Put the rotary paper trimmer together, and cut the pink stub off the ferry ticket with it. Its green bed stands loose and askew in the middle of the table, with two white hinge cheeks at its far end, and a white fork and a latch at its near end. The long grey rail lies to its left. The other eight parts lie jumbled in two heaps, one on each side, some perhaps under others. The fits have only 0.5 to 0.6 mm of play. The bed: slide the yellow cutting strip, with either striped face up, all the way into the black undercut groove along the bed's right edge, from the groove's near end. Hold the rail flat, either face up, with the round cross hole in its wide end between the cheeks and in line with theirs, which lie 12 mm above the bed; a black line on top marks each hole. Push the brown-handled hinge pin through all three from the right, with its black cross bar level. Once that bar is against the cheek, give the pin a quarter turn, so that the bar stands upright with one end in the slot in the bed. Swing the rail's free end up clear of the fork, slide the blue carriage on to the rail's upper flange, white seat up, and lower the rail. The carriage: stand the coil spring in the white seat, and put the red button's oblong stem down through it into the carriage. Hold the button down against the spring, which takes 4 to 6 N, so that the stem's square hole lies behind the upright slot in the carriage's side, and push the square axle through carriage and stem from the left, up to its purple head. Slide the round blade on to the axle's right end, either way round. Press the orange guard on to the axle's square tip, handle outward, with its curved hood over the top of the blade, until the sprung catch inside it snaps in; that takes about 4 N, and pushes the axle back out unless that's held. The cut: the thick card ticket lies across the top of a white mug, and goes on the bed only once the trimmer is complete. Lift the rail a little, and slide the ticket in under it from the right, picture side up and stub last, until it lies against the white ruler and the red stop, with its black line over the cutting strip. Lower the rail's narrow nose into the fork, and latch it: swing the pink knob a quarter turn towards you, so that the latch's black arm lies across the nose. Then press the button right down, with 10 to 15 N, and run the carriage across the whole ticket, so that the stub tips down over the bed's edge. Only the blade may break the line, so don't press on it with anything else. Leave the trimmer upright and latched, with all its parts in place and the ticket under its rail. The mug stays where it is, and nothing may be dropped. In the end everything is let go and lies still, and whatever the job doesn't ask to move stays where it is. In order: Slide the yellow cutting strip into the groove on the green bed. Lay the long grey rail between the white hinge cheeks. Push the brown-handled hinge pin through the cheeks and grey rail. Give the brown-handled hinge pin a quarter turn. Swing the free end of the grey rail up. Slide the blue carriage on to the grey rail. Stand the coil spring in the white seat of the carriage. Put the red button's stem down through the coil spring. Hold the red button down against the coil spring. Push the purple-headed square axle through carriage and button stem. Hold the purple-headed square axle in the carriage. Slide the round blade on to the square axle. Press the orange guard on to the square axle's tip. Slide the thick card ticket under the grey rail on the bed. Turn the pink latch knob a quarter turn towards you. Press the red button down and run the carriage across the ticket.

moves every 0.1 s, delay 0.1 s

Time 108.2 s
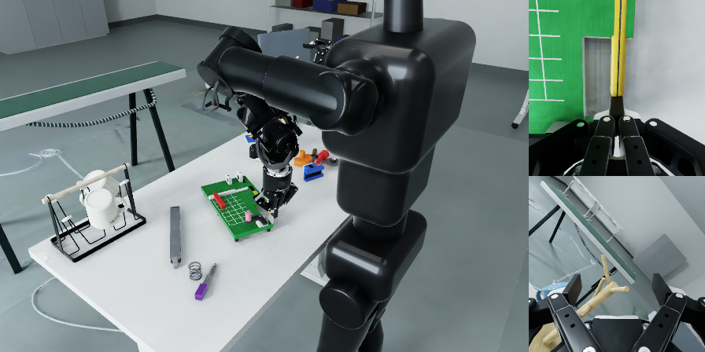C531 R531595619411503546529427562087e629575548 L506668475499599517588493546003e482551441

L498499508
L498499507
L498499507
L498499508
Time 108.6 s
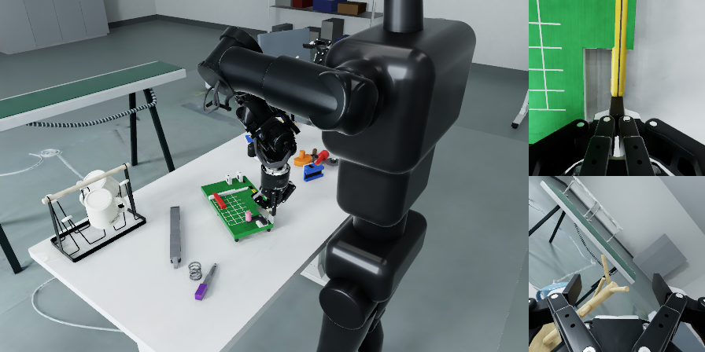C531 R531595619411503546529427562087e629575548 L505668477499599517588493546003e483551442

L499499507
L499499507
L498499507
L498499507
